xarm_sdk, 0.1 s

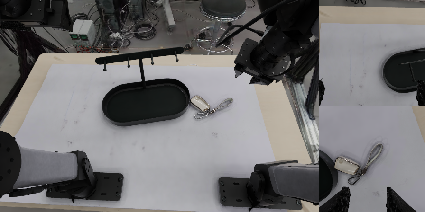R 255 -186 176, 27 4 -96, -43 -89 -15, 38. L 274 275 309, 49 1 -87, 0 -100 -1, 94. Camera -78 11 561, 52 5 -85, 5 -100 -3
right.set_servo_cartesian([255.2, -186.2, 176.3, -171.0, -12.8, -27.5])
right.set_gripper_position(347)
left.set_servo_cartesian([273.8, 275.1, 309.2, -179.6, -29.1, 0.0])
left.set_gripper_position(850)

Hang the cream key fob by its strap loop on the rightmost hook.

right.set_servo_cartesian([257.2, -171.8, 138.8, -170.0, -7.6, -40.6])
right.set_gripper_position(291)
